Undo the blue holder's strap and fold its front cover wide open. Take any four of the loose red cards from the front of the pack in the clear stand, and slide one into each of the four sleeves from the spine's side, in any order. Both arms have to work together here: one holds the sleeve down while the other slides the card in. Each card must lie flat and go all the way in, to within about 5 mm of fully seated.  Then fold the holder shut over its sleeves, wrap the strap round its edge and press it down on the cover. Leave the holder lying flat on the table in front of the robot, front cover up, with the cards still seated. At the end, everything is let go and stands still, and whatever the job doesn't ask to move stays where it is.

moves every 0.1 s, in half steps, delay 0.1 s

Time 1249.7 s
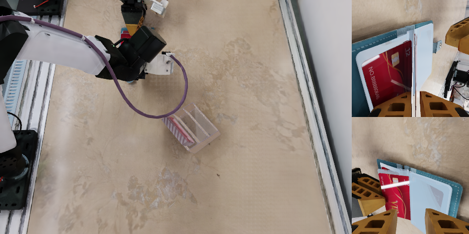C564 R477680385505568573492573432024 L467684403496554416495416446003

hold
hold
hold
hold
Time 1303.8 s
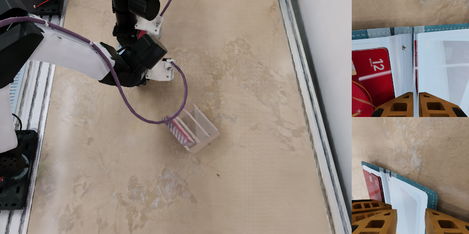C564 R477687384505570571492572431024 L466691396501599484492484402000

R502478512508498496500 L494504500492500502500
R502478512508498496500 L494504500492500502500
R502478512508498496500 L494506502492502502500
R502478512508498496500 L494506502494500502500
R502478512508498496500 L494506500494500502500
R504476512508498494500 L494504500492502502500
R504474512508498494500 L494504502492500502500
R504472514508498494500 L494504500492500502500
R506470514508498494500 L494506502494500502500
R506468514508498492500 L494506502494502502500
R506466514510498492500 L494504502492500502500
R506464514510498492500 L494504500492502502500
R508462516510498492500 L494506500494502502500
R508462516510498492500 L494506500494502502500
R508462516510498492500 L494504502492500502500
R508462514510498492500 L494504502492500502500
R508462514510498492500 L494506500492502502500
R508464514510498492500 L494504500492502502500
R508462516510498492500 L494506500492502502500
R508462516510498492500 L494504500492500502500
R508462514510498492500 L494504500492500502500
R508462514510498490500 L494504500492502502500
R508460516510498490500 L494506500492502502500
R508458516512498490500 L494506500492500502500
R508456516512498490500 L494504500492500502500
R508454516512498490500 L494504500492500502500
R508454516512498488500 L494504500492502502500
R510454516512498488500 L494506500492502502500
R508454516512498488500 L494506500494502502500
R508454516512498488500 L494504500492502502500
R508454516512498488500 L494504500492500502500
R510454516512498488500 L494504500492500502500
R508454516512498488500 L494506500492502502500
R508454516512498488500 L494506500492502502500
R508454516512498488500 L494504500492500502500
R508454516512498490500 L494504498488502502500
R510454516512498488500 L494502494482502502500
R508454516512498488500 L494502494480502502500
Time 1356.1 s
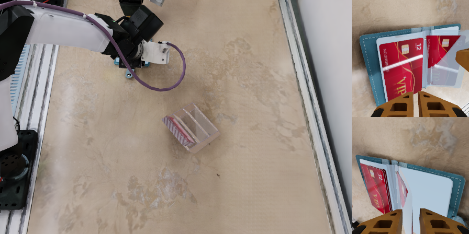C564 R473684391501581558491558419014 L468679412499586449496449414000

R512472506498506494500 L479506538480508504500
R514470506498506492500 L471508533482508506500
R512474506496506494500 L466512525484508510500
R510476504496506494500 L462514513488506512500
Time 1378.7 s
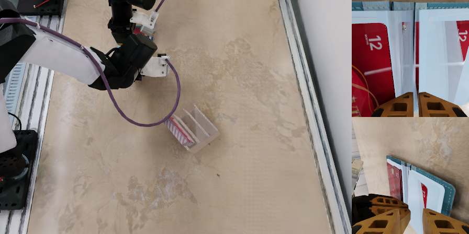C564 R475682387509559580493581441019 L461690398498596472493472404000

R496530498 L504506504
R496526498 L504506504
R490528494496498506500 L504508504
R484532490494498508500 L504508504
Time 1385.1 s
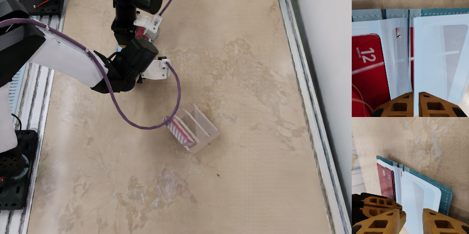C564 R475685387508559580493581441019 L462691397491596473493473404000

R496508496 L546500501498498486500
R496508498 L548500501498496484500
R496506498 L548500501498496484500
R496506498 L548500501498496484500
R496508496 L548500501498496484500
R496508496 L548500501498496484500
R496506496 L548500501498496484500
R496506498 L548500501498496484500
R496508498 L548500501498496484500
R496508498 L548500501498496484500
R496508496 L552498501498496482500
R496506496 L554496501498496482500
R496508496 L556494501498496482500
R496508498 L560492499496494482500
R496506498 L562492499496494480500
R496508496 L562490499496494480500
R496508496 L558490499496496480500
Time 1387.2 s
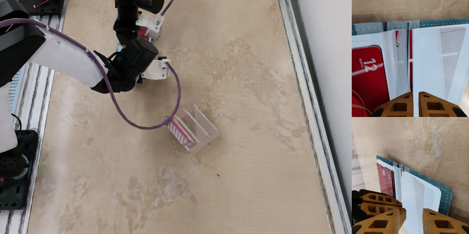C564 R475685387508559580493581441019 L464691397492596473493472404000

R496506496 L550490501498496482500
R496508498 L550490501498496482500
R496506498 L550490501498496482500
R496506496 L550490501498496482500
R496506496 L550490501498496482500
R496506496 L556490501498496482500
R496506498 L560490501498496482500
R496506498 L566490501498496482500
R496506498 L570490501498496482500
R498506496 L570490501498496482500
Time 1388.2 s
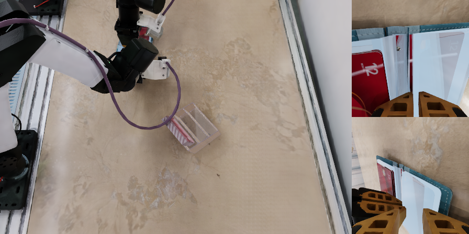C564 R475685387508559580493581441019 L465690397493596472494472404000

R498506496 L566490501498498484500
R498506496 L564490501500498484500
R496506498 L562490503500498486500
R496506498 L560490503500498486500
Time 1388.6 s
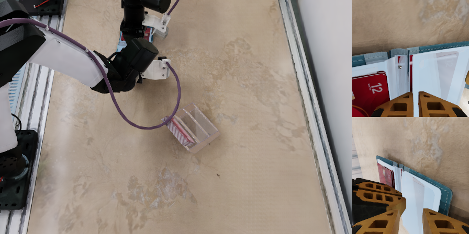C564 R475685387508559580493581441019 L469690396494596472494472404000

R498506498 L560490503500500486500
R498506498 L552490503500500486500
R498506498 L546490505500500486500
R498506498 L540490505500498486500
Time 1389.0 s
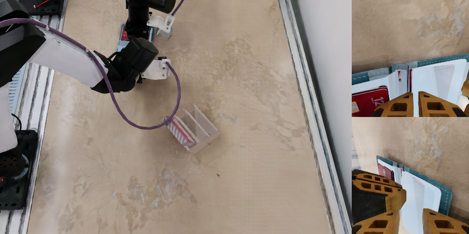C564 R475685387508559580493581441019 L472691396494596472494471404000

R498506496 L540490505500498486500
R498506498 L540490505500498486500
R498506498 L540490505500498486500
R498506498 L540490505500498486500
R498506498 L540490505500498486500
R498506498 L538490505500498486500
R498506498 L528490503500498490500
R498506496 L510492502
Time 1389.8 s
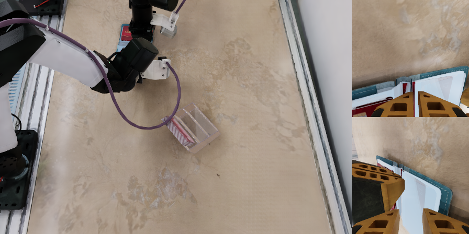C564 R475685387508559580493581441019 L476690396500596472493472404000

R498506498 L500492500
R498506498 L496494498
R498506498 L496494498
R498506498 L496492498
R498506498 L496492498
R498506498 L496492498
R498506496 L496492498
R498506496 L494494498
R498506498 L494494498
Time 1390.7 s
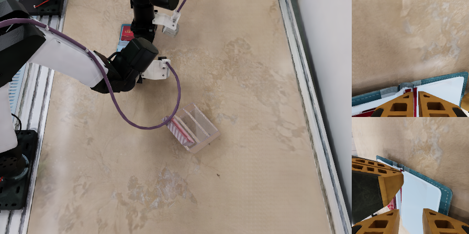C564 R475685387508559580493581441019 L478690397502596473493473404000

R498506498 L492494498
R498504498 L492494498
R498506498 L492494498
R498506498 L492494498
R498504498 L492494496
R498504498 L494494496
R498504498 L494494496
R498504498 L482494500500504506500
R500504498 L472496503500506508500
R500504498 L470496503500506508500
R498504498 L474500502500504506500
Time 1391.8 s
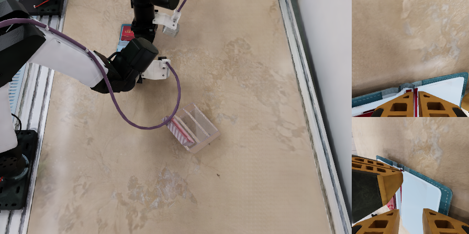C564 R475685387508559580493581441019 L478690397502596473492473404000

R498504498 L480502500500502504500
R498504498 L478508502
R500504498 L476514502500502506500
R498504498 L474520502500502506500
R498504498 L474518502500502508500
R498504498 L472518503502502508500
R500504498 L474514504502500508500
R498504498 L474510504502500508500
R498504498 L474510504500500508500
R498504498 L474510504500500508500
R500504498 L476510502500500508500
R500504498 L476510504500500508500
R498506498 L476510504500500508500
R498504498 L476510504500500508500
R498504498 L476510504500500508500
R498504498 L476510504500500508500
R498504498 L476510504500500506500
R500504498 L476510504502500506500
R500504496 L478508506502500506500
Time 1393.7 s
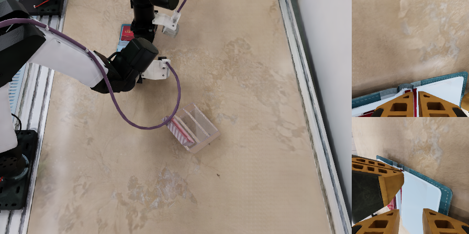C564 R475685387508559580493581441019 L478690396502596472491472404000

R500504498 L478508506504500508500
R498504498 L478508506504500508500
R498504498 L474508508504500510500
R498504498 L468508507504500512500
R498504498 L464508509504500514500
R498504498 L458510509504500516500
R498504498 L454510511506500518500
R498504498 L452508511506500520500
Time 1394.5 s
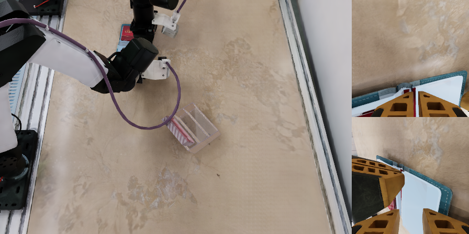C564 R475685387508559580493581441019 L477690396502596471491471405000

R498504498 L448508513508500522500
R500504498 L444508515508500524500
R500504498 L440508517508502526500
R498504498 L438508517510502526500
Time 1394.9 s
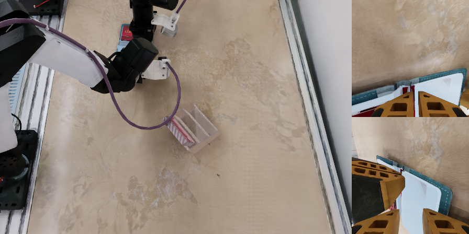C564 R475685387508559580493581441019 L476690396500596470492470405000

R498504498 L442508517510500524500
R500504498 L446508517510500522500
R500504498 L450508517510500522500
R498504498 L450508517510500520500
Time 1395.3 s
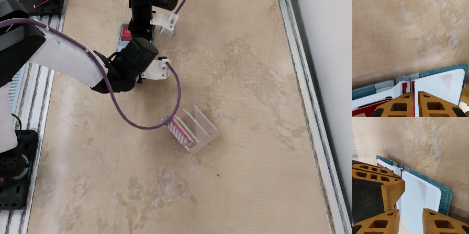C564 R475685387508559580493581441019 L475690396498595470492470405000

R498504498 L450508517510500520500
R498504498 L450508517510500520500
R498504498 L452508517510500520500
R498504498 L452508517510500520500
R500504498 L452508517510500520500
R500506498 L454508519510500520500
R498504498 L456508519510500518500
R498504498 L458508519510500518500
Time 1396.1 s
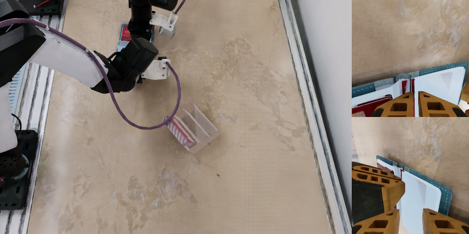C564 R475685387508559580493581441019 L475690396497595470492470405000

R498504498 L458508519510500518500
R500504498 L452508519510500520500
R500504498 L446508521512500522500
R500504498 L442506521512500524500
R498504498 L438506523511500528500
R498504498 L434506525513500528500
R498504498 L434506527513500528500
R498504498 L434506527513500528500
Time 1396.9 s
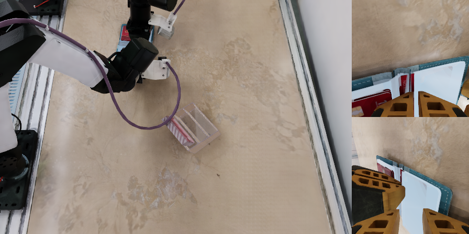C564 R475685387508559580493581441019 L473690396494595470493469405000

R498504498 L431506529515500530500
R498506498 L429506529515500530500
R500506498 L429504531515500530500
R500504498 L435506529515500528500
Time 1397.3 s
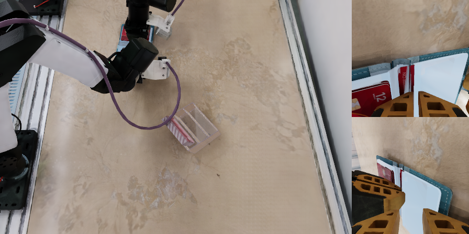C564 R475685387508559580493581441019 L470690396490595470494469405000

R498506496 L441506529516500524500
R498506498 L445506529516500522500
R498504498 L450506527516500520500
R498504498 L450506527516500520500
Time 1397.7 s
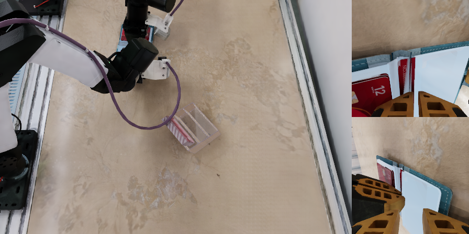C564 R475685387508559580493581441019 L469690397487594470495469405000

R498506498 L450506527516500520500
R498504498 L450506527516500520500
R500504498 L450506527516500520500
R500506496 L450506527516500520500
R498506498 L450506527516500520500
R498490498 L452502519516500522500
R500476496500498502500 L454496513516500524500
R500466496 L466488507516500516500
R500458496 L484480502512498504500
R506462494484500500500 L492480500510498492500
R516464496472502495500 L492478500508498484500
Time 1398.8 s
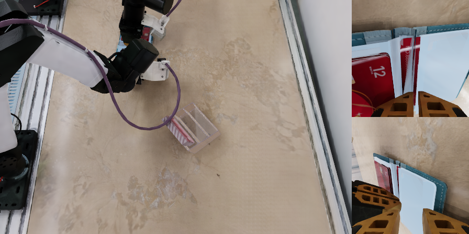C564 R473685386505561579491579440019 L465690398482595474496473404000

R522472498460502493500 L492472500506498476500
R526480496452500491500 L498466498505498470500
R526480496450500491500 L512462490501496466500
R530482497450500491500 L522460482499496462500
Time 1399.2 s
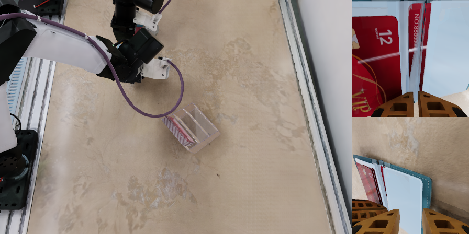C564 R474686384501576565487565425019 L460689400486597480495479402000

R524482496464500489500 L524472480497498468500
R522480498478500488500 L526484480496498476500
R520474502492500488500 L526490482494498482500
R528462515502500486500 L524494480494498484500
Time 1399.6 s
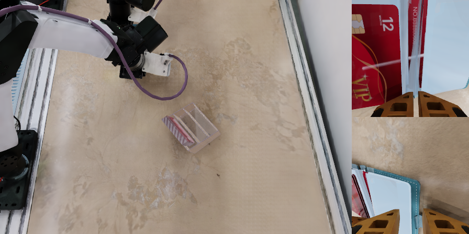C564 R473689382499587550487549414019 L459688400494598481494481402000

R532456525508500484500 L522496480494498486500
R534454527510500482500 L522494480494498486500
R536454527510500482500 L522490480494500488500
R536454527510500482500 L520484480492500488500
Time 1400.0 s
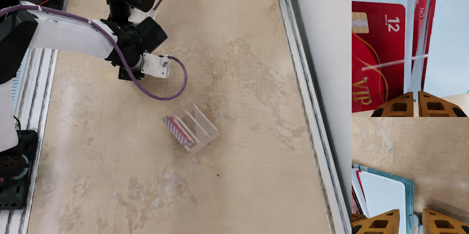C564 R473689381498588548486547413019 L459689400494598481494481402000

R536454527510500482500 L518480478492502490500
R536454527510500482500 L518480478492502490500
R536454527510500482500 L520480478492502488500
R532458525508500484500 L522480478492502488500
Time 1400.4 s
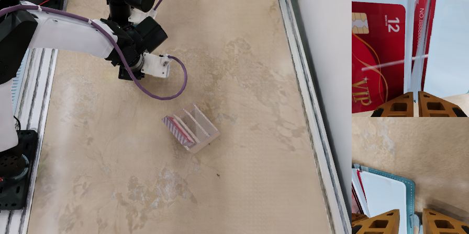C564 R473688381498587548487548413019 L459689400494598481494481402000

R526464518508500486500 L522480478492502488500
R516474512506500490500 L522480478492500488500
R512478510504500490500 L522480478492500488500
R512478510504500490500 L522480478492502488500
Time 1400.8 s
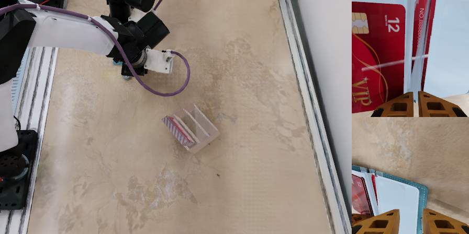C564 R475686383501587550488549414019 L459689400494598481494481402000

R512478510504500490500 L522480478492502488500
R510478510506500492500 L522480478492502488500
R510478510506500492500 L522480478492502488500
R510478510506500492500 L522480478492500488500
R510478512506500492500 L522480478492500488500
R510478510506500492500 L520482480492500488500
R510478510506500492500 L520482480494502490500
R510478510506500492500 L518482480494502490500
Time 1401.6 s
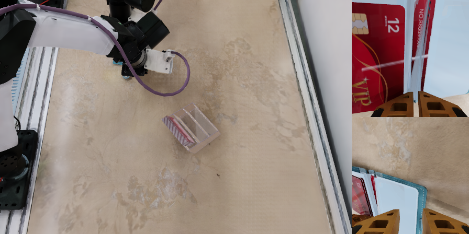C564 R476686383501587549488549414019 L459689400495598481494481402000

R510478510506500492500 L518482482494502490500
R510478510506500492500 L520480480494500488500
R510478510506500492500 L520482480494500488500
R510478510506500492500 L520482480494500490500
R508482508504500494500 L518480480492502490500
R504488506 L518480480492502490500
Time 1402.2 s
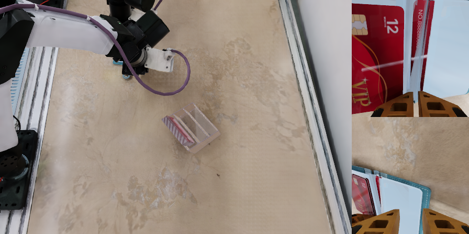C564 R476685383503586551489551415019 L460689400495598481494481402000

R502492504 L520480480494502488500
R502494504 L520482480494500490500
R502494504 L520482480494500490500
R502494504 L520480480492500490500
R502494504 L520480480492502488500
R502494504 L520482480494502488500
R504494504 L520482480494502490500
R504494502 L518482482494500490500
R504494502 L518482480494500490500
R502496500 L520482480494500490500
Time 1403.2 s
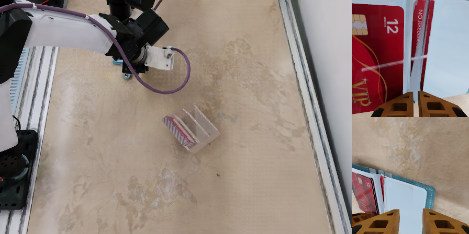C564 R477684384503586551490551415019 L460689400495598481494481402000

R502496500 L520482480494502488500
R502496500 L520480480492502488500
R502496500 L520480480492502490500
R502496500 L518482480494500490500
L518482482494500490500
L520482480494500490500
L520482480494502490500
L520482480494502488500
L520482480494502488500
L520480480492500490500
L518480480492500490500
L518482480494500490500
L520482482494500490500
L520482482494502490500
L520482480494502490500
L520482480494500488500
L520482480494500488500
L520480480494500490500
L518482480492502490500
L518482480492502490500
L520480480492500488500
L518482482494500490500
L518482482494500490500
L518482482494502490500
L518478482494502490500
L518476482494500490500
L520476480494500490500
L520476480494500488500
L520476480494502488500
L520476480492502490500
L520476480492502490500
L520476480492500490500
L520476480494500488500
L520476480494500488500
L520476480494500488500
L520476480492502490500
L520476480492502490500
L520476482492500490500
L520476482494500490500
L520476482494500490500
L520476482494500490500
L520476482492500490500
L520476482492500490500
L520476482494500490500
L520476482494500490500
L520476482494500490500
L520476482492500490500
L520476482492500490500
L520476482494500490500
L520476482494500490500
L520476482494500490500
L520476482492500490500
L520476482492500490500
L520476482494500490500
L520476482494500490500
L520476482494500490500
L520476482492500490500
L520476482492500490500
L520476482494500490500
R500506500 L522480478494500488500
R500510500 L527482472492500488500
R500512500 L527484470492500488500
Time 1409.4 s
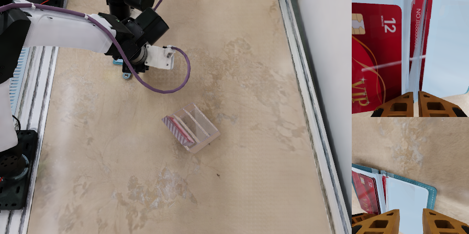C564 R477684384504586551490551415019 L459689400495598481494481402000

R498514500 L527486470492498488500
R498516500 L522492476494498490500
R498516500 L516498482496498492500
R498518498 L514500486496498494500
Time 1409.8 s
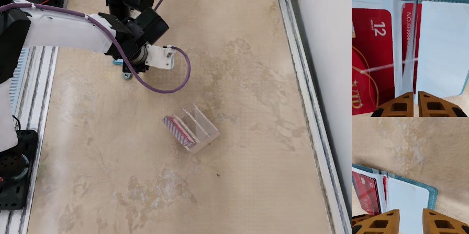C564 R477684384504585552490552415019 L460689398496598480493480402000

R496520498 L514502486498500494500
R494522498 L512506488
R494524498 L510510488
R494526496 L510514490
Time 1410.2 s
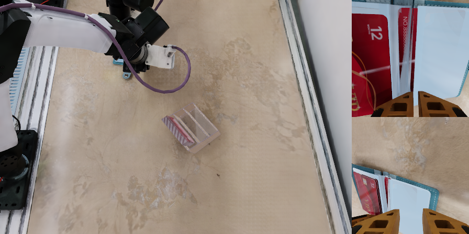C564 R477683385505585552490552415019 L460689398497598479493479403000

R492526496 L508514492
R492526494 L506514494
R492524494 L504508494
R490520494 L504504496500500500500
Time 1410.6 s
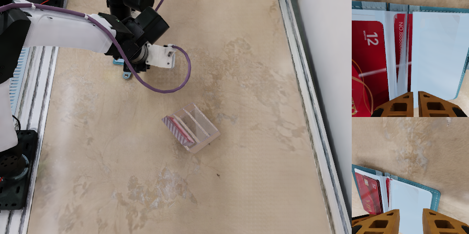C564 R478683385505585553491553416019 L461689397499598478493478403000

R490520494 L502502496
R490520494 L504502496
R490520494 L504502496
R490520494 L504502496
R492520494 L504502496
R492520494 L504502496
R494516496 L504502496
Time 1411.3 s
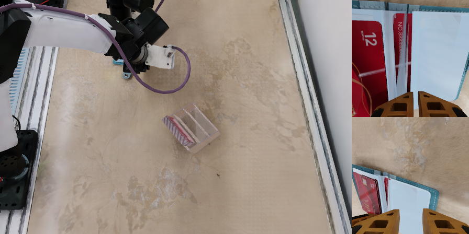C564 R477684385505585552490553415019 L461689397498598478493478403000

R494514496 L504500496
R494514496 L504496496
R494514496 L506496496
R496514498 L506496496
R496514498 L506496496
R496512498 L506496496
R496512498 L506496496
R496512498 L506496496
R496512498 L506496496
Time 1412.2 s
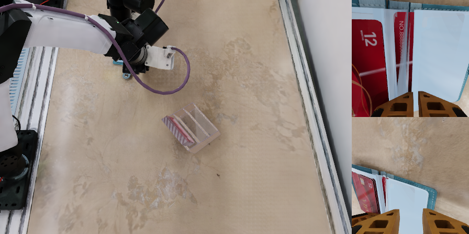C564 R477684384504585552490552415019 L461690397498598479493479403000

R498512498 L506496496
R498510498 L504496496
R498510500
R498510500
R498510500
R498510500
R498510500
R498510500
R498510498
R498510498 L500500504498500498500
R498510498 L500498508
R498510498 L500498510496502498500
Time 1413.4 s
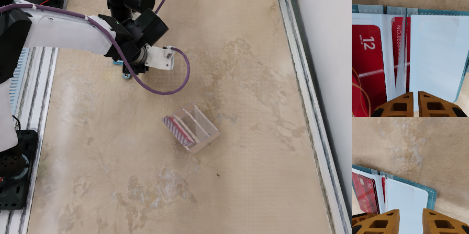C564 R477684384505585552490552415019 L462689396499598478493478403000

R498510498 L498500514
R498508498 L494506514
R498506500 L490512516500502502500
L488516518
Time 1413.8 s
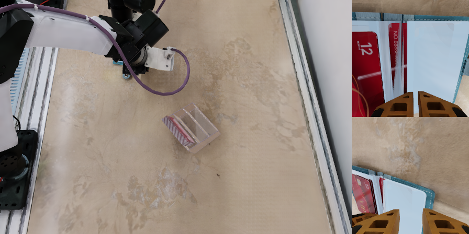C564 R477685384504586552490552415019 L463689396500597477492477403000

L488516518
L488518518
L490520518
L490522518
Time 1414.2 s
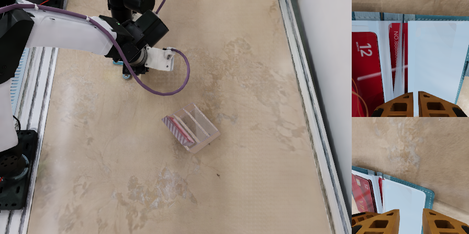C564 R477685384504586552490552415019 L463690396501597477492477403000

L488520518502502506500
L488520518502502506500
L486516520504502506500
L488510520504500504500
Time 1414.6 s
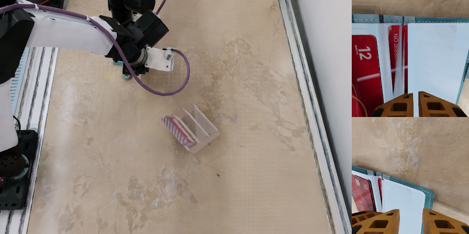C564 R477686384504586551490552415019 L463691396501597476492477403000

L488510520504500504500
L488510520504500504500
L488510520504500506500
L488510520504500506500
L488510520504500504500
L488510518504500504500
L488510518504500504500
L486510518504500506500
L486510518504500506500
L486510518504500506500
L488510518504500504500
L488510518
L490510518
L488510516
L488510516
L488510516
L488510518
L488510518504500504500
L488508516504502504500
L488508516504502504500
L488508516504500504500
R500508500 L488508516504500504500
R500516502 L488508516504500504500
R500516502 L488508516504500504500
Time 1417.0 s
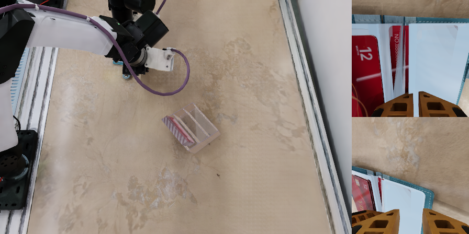C564 R477686384504586551490551415019 L463691396501597476492476403000

R500516502 L488508516504500504500
R500514502 L488508516504500504500
R498516500 L488508516504500504500
R496518498 L488508516504500504500
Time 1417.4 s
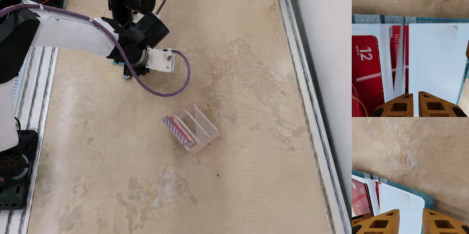C564 R477688385504586552490552415019 L463691396501597476492476403000

R496518496 L488508516504500504500
R498516496 L488508516504500504500
R498512498 L488508516504500504500
R498510498 L488508516504500504500
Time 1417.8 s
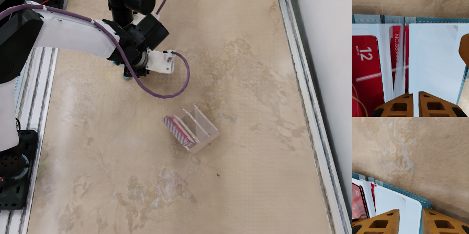C564 R477689385504586552490552415019 L463691396501597476492476403000

R498506498 L488508516504500504500
R498502498 L488508516504500504500
L488508516504500504500
L488508516506500504500
L488508516506500504500
R498502498 L488508516506500504500
L488508516506500504500
R498502498 L488508516504500504500
L488508516506500504500
L488508516506500504500
L490510520506500504500
L490510522508500504500
L490510526508498504500
L491510530510498504500
L491510534510498504500
L491512536512496504500
L493512540514496504500
L493512542516496504500
